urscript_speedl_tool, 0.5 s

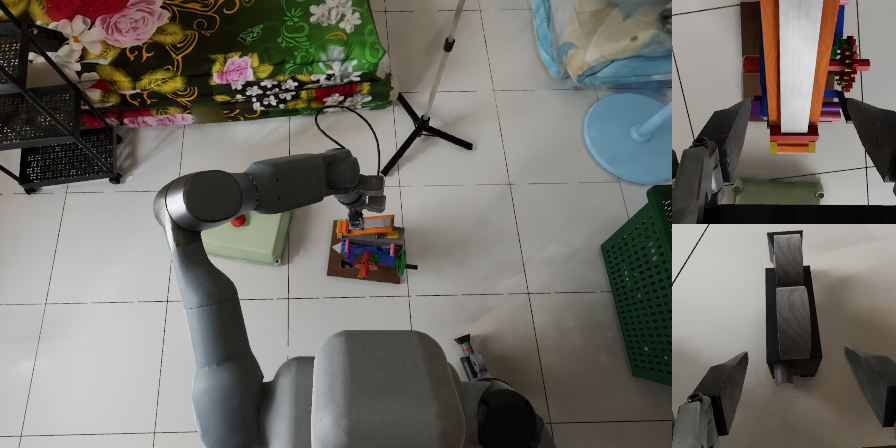R 467 1411 -48, -22 71 67, 95 -1 32, 67. L 79 1174 415, 24 97 -3, -11 0 -99, 63. Camera 1515, 0 95 32, 100 0 0

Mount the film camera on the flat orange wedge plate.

speedl(in_tool([0.005, -0.002, 0.091, 0.01, 0.00, 0.00]), a=5) # right
rq_move(89) # right
speedl(in_tool([0.000, 0.000, 0.000, 0.00, 0.00, 0.00]), a=5) # left
rq_move(95) # left
